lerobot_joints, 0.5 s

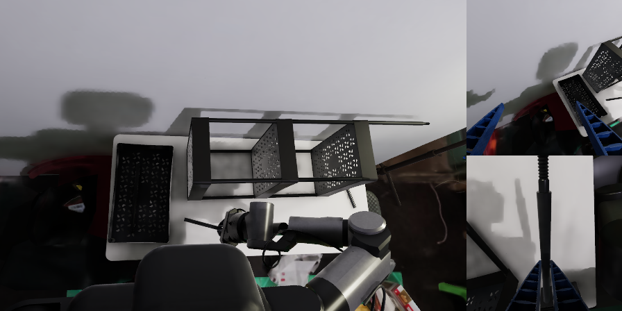R joints -48 -67 90 -122 139 -47 -81, 201 -155 71, 5 23 -97, -96 27 2, 12. L joints 44 58 90 -121 -56 -80 -66, 243 420 545, 77 -30 -56, -37 -93 -2, 101. Camera 147 1 1196, 26 -18 -95, -3 -98 18
{"right_j1.pos": -47.9, "right_j2.pos": -67.1, "right_j3.pos": 89.8, "right_j4.pos": -122.4, "right_j5.pos": 138.7, "right_j6.pos": -47.4, "right_j7.pos": -80.9, "right_grip.pos": 12, "left_j1.pos": 44.1, "left_j2.pos": 57.6, "left_j3.pos": 90.2, "left_j4.pos": -121.4, "left_j5.pos": -56.1, "left_j6.pos": -80.3, "left_j7.pos": -66.1, "left_grip.pos": 100}

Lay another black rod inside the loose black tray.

{"right_j1.pos": -44.5, "right_j2.pos": -48.7, "right_j3.pos": 74.1, "right_j4.pos": -130.9, "right_j5.pos": 142.8, "right_j6.pos": -73.1, "right_j7.pos": -41.1, "right_grip.pos": 0, "left_j1.pos": 44.1, "left_j2.pos": 57.6, "left_j3.pos": 90.2, "left_j4.pos": -121.4, "left_j5.pos": -56.1, "left_j6.pos": -80.3, "left_j7.pos": -66.1, "left_grip.pos": 100}
